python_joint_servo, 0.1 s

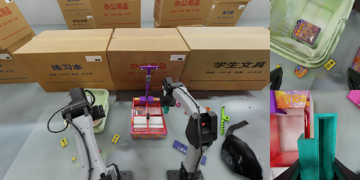R joints 9 109 98 -67 1 11, 404 -140 142, 21 1 -98, -3 -100 -2, 41. L joints 24 73 88 -79 0 2, 248 312 276, 41 18 -89, 38 -92 0, 97. Camera -71 69 822, 68 1 -73, -1 -100 -2
right.servo_j([0.158, 1.901, 1.703, -1.161, 0.024, 0.185])
right.gripper.move(0.041)
left.servo_j([0.427, 1.275, 1.544, -1.376, 0.009, 0.036])
left.gripper.move(0.097)

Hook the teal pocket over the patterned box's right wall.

right.servo_j([0.163, 1.907, 1.650, -1.129, 0.033, 0.189])
right.gripper.move(0.029)
left.gripper.move(0.098)
